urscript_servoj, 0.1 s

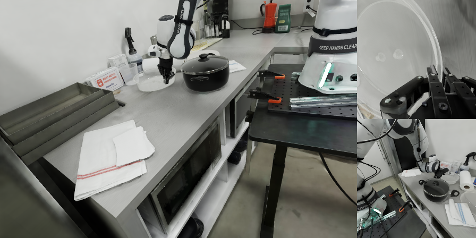R joints -7 53 -4 -102 -20 174 -55, 696 -124 40, 31 -15 -94, -85 40 -34, 10. Camera 117 724 439, 46 -71 -54, -88 -44 -17
servoj([-0.1303, 0.9265, -0.0713, -1.7736, -0.3461, 3.0311, -0.9536])
rq_move(227)

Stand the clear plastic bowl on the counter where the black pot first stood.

servoj([-0.1310, 0.9059, -0.0711, -1.8086, -0.3436, 3.0409, -0.9476])
rq_move(254)
